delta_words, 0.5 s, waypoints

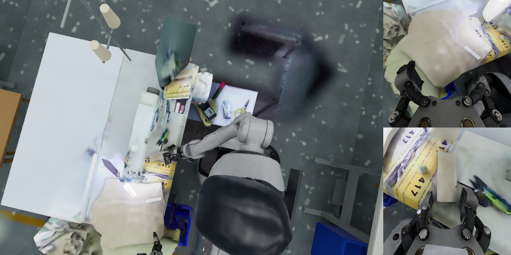R -161 1198 -107, -79 59 -17, -23 -3 97, 61. L -245 1025 -570, -65 60 46, 58 -1 82, 121. Camera 1221, 0 100 6, 100 0 0

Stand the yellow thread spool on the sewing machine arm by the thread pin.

R right 6 up 29 tipaway 0 open 1
